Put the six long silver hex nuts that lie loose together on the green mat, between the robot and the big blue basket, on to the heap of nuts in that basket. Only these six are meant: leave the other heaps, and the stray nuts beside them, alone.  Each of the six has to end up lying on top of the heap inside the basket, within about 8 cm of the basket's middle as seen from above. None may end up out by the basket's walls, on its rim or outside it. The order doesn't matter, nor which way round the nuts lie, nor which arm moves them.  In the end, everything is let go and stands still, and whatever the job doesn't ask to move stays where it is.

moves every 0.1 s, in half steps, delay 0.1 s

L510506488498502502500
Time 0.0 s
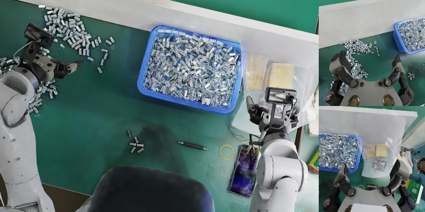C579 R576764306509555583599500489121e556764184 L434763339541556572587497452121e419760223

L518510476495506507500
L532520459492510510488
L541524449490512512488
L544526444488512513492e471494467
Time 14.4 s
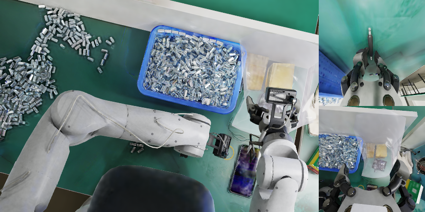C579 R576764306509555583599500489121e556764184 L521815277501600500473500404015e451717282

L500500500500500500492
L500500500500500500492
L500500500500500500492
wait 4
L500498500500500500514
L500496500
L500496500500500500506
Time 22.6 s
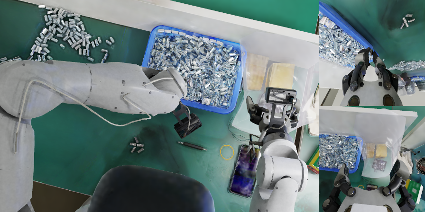C579 R576764306509555583599500489121e556764184 L503782306503599510418508444006e438674289

L546490535504484499496
L550488537506486499496
L552494536505484497496
L555500538505478497496
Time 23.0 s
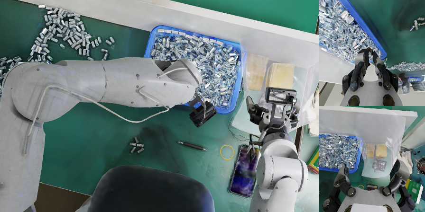C579 R576764306509555583599500489121e556764184 L512779312503599514424511436006e446675288

L553504538507476496496e556522486
L545508532507478496496
L524508519506486499496
L519510514504486499496
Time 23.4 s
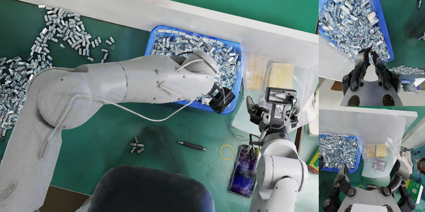C579 R576764306509555583599500489121e556764184 L521780319503598519435516425006e455679286

L519512514504482499496
L519510514504486499496
L516510509504488499496
L512510510504486499496
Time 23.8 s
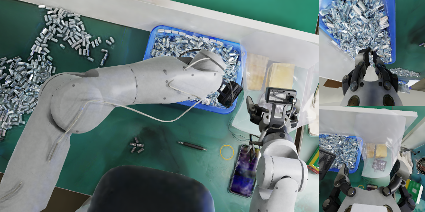C579 R576764306509555583599500489121e556764184 L525781322502598522444519420006e459682285

L509512506502488500496
L509510506502490500496
L509510504502492500496e502524500
L509512504e502526500
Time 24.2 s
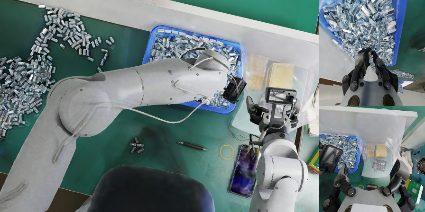C579 R576764306509555583599500489121e556764184 L527783324501597524451522416006e462685283

L508512500
L502506502
hold
hold
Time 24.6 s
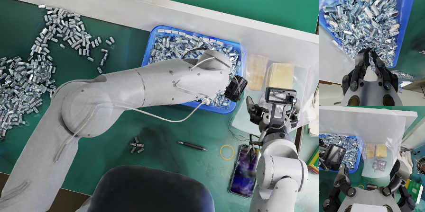C579 R576764306509555583599500489121e556764184 L528784325501597525452522415006e463688283

hold
L502500500500500500514
L502500500500500500507
hold
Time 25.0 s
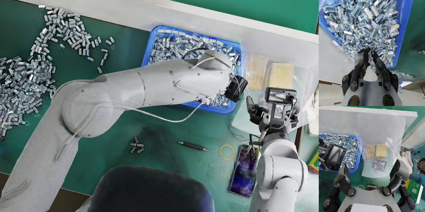C579 R576764306509555583599500489121e556764184 L528784325501597524452522415011e463689283

hold
hold
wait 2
L488492490
L478484482
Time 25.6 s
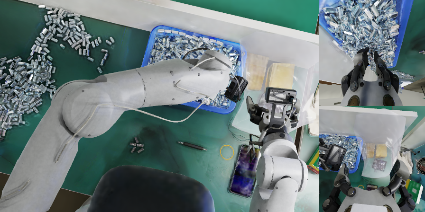C579 R576764306509555583599500489121e556764184 L528784324501597524452522415013e462688284

L459482470498506500500
L449484459496510501500
L444486454496512501500
L444494454496512501500e435482520
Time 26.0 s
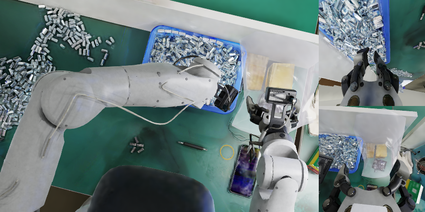C579 R576764306509555583599500489121e556764184 L520782317501597523448520417013e453682287

L441502453496512501500e436492517
L443508450494512501500
L460506465496508503500
L459510470496508503500
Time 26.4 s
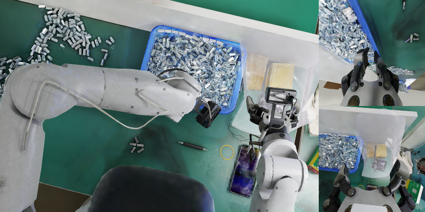C579 R576764306509555583599500489121e556764184 L510782308502598519441517421013e442679290

L452516463496510501500
L442522455494510501500
L459516468496508501500
L461520469496508503500e464514505
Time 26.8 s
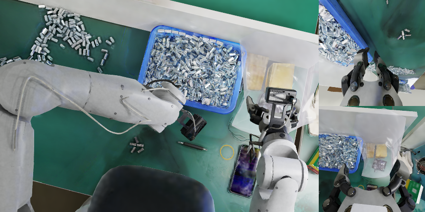C579 R576764306509555583599500489121e556764184 L501785300503599516435514425013e435678291

L456526464496510501500e460520504
L447536452494512501500
L465522468496506501500
L466526472495508503500
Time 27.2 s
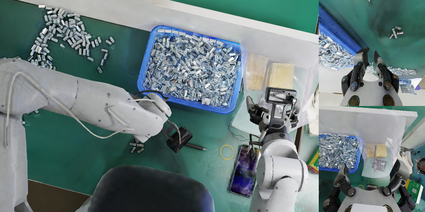C579 R576764306509555583599500489121e556764184 L493790293503599514430512430013e429681291

L461536469494514501500
L461536469495512503500
L468536472493512504500
L472538475493514504500
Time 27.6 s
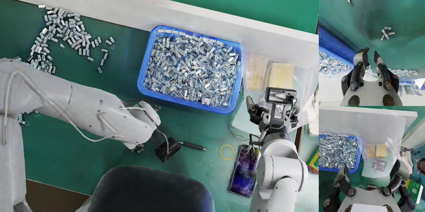C579 R576764306509555583599500489121e556764184 L487796288503599511424509436013e426684291

L474530483495510503500e484524499
L481528488496510501500e485524499
L487528488494512501500
L485526489495510503500
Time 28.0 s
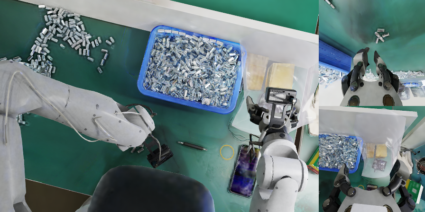C579 R576764306509555583599500489121e556764184 L483803285502600507418506443013e424687291

L491522496496510503500
L493520493496510501500
L493518495496508501500
L493516495496508503500
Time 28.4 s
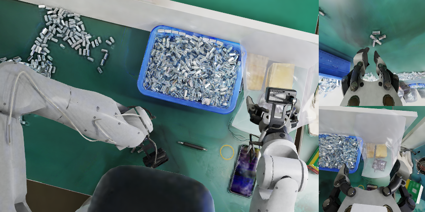C579 R576764306509555583599500489121e556764184 L481807283502600504414503449013e424690291

L496510499
L498510498498506500500
L498514498496508501500
L498516498496510503500
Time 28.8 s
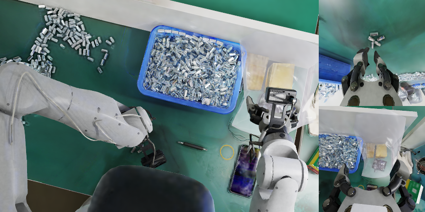C579 R576764306509555583599500489121e556764184 L481809283501600502412502453013e425691291

L498508500498506500500
Le494506499
hold
hold
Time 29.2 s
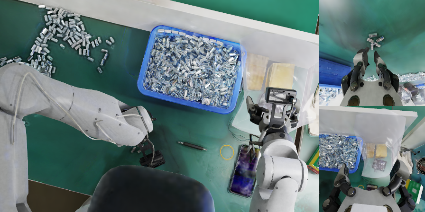C579 R576764306509555583599500489121e556764184 L481810283501600500410501457013e426692291

hold
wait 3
L500510498
L501516496
L501514496
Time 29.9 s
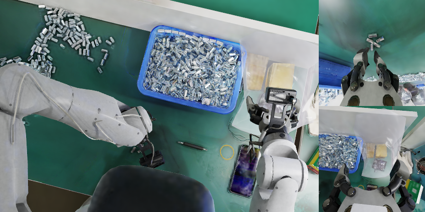C579 R576764306509555583599500489121e556764184 L481811283501600500410501457013e425693291

L502514498
L500514500
L500514500
L500512500
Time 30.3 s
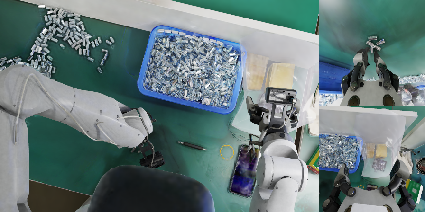C579 R576764306509555583599500489121e556764184 L481814283501600500410501457013e426695291

L502512500
L502508498498500500488
L500504498498500500488
L500502500500500500495
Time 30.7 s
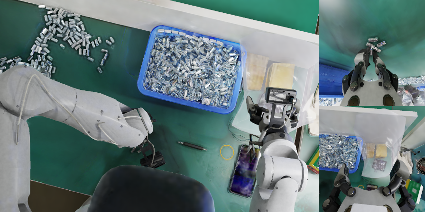C579 R576764306509555583599500489121e556764184 L481816283501600500410501456006e427696291

L500502500500500500495
L500502498500500500495
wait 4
L500484500
L502468502
L514434520504492499495
L527408533508482498495
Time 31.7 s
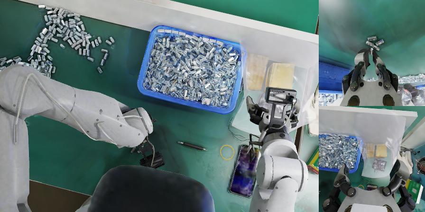C579 R576764306509555583599500489121e556764184 L481811282500600500410500455006e426693291

L545400552509480496495
L556404562509480496495e502456500
L565416577511480496495e516468499
L574426581509480494495
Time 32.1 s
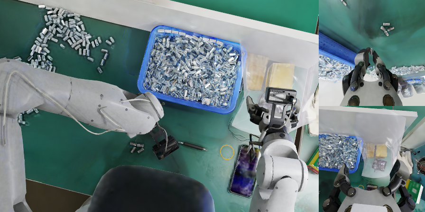C579 R576764306509555583599500489121e556764184 L489793292501600505418504443006e426684291

L566448572507482496495
L556464562507486496495
L548472554507488496495
L532480536506492499495
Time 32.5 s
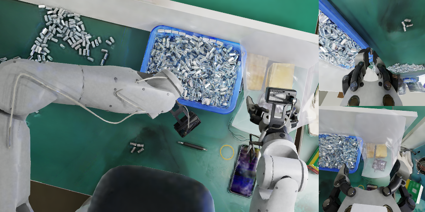C579 R576764306509555583599500489121e556764184 L501784306502599510425509434006e433681291

L534486536506490499495
L542488546505484497495
L537488541505486497495
L537494539505486497495
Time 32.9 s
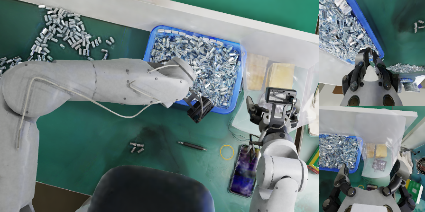C579 R576764306509555583599500489121e556764184 L508781314502599515432512428006e439681290

L539498539505484497495
L528498529506488499495
L523502524506488499495
L523506524505486497495
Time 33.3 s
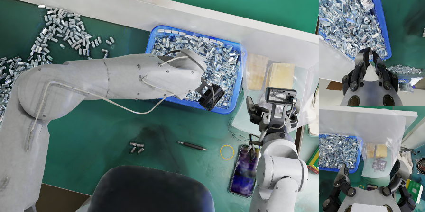C579 R576764306509555583599500489121e556764184 L514781321502598519439516422006e445683289

L520506520504486497495
L517506515504488499495
L515506515504488499495
L515506511504490497495
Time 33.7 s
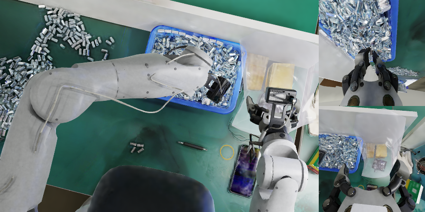C579 R576764306509555583599500489121e556764184 L517782325501597522447519418006e450686289

L512504510504492497495
L507502505
L507504505
L510506508500498500495
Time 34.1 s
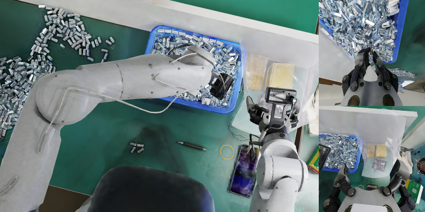C579 R576764306509555583599500489121e556764184 L519783327501597524451521416006e452687288

L510508508
L507504503
hold
hold
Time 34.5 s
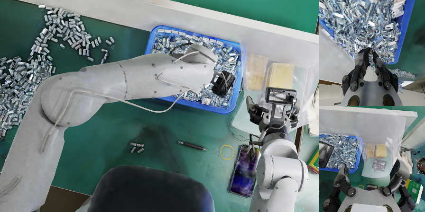C579 R576764306509555583599500489121e556764184 L520784328501597524452521415006e453689287

hold
L502500500502498500514
L502500500502498500506
hold
hold
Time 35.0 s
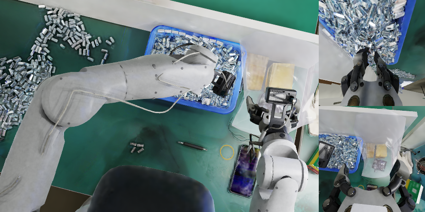C579 R576764306509555583599500489121e556764184 L520784328501597525452522415013e454689287

hold
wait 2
L490492492
L482484481
L466482466498498498500
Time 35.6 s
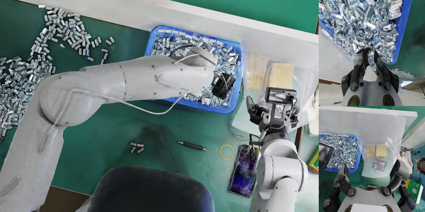C579 R576764306509555583599500489121e556764184 L519783326501597525452522415012e452688288

L456482454496496499500
L455486452494496499500
L457492452
L453500450496496499500
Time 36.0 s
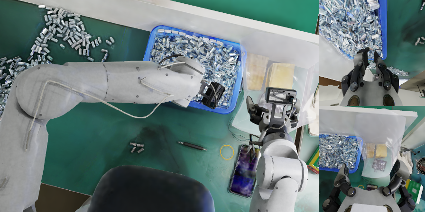C579 R576764306509555583599500489121e556764184 L512781318500597522454520413012e444683290

L450504445494496499500e442506508
L448510447494494501500e444514505
L454514444494494499500
L454516444496496499500
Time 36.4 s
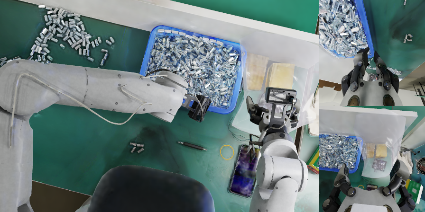C579 R576764306509555583599500489121e556764184 L502782308500598520458518411012e434683291

L450522447496496499504
L450528447494496499500
L453530448494496499500
L455532450494494499500e459530498
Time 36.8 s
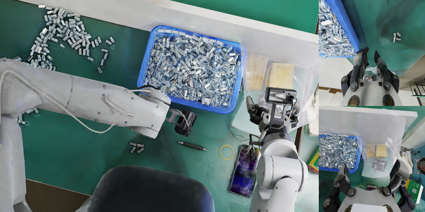C579 R576764306509555583599500489121e556764184 L492786296500599516461515409015e425685291

L455538450494494499500e460536496
L465532458494496499500
L467536460494496499500
L466542462494492499500
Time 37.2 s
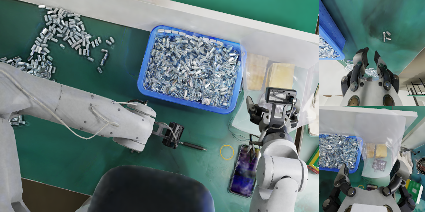C579 R576764306509555583599500489121e556764184 L484793287500599513464512407015e418690291

L466548462492492500500
L474542471492492500500
L485526485494494501500
L488524490496496499500
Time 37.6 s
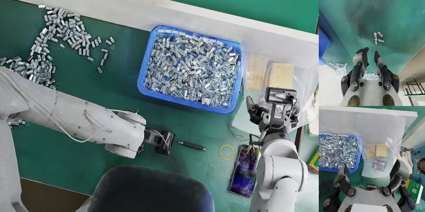C579 R576764306509555583599500489121e556764184 L479801280500600508469507405015e415695290

L492526491496494499500e487526495
L488526492496494501500e489526494
L495520495496494499500
L498516498496496499500
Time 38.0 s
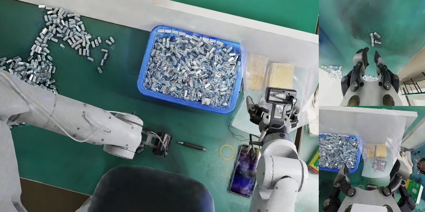C579 R576764306509555583599500489121e556764184 L477806278499600505472505404015e414699289

L498516498496496499500
L498514498
L498514498496496499500
L498516500496494499500
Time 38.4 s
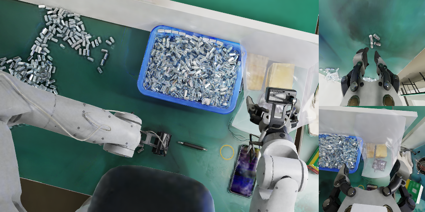C579 R576764306509555583599500489121e556764184 L477809278500600502474502403015e413700289

L498514502496494501500
L498506500
hold
hold
